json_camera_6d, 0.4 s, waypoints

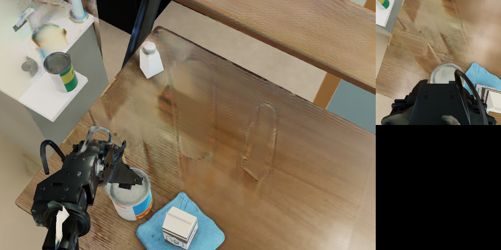R -110 75 680, 6 17 98, 98 19 -9, 29. Camera 765, 0 -46 -89
{"arm": {"position": [-0.110, 0.075, 0.680], "rotation": [0.206, -0.966, 0.154, 0.977, 0.194, -0.092], "gripper": 0.029}}

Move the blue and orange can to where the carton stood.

{"arm": {"position": [-0.119, 0.080, 0.707], "rotation": [0.176, -0.969, 0.176, 0.983, 0.163, -0.085], "gripper": 0.029}}
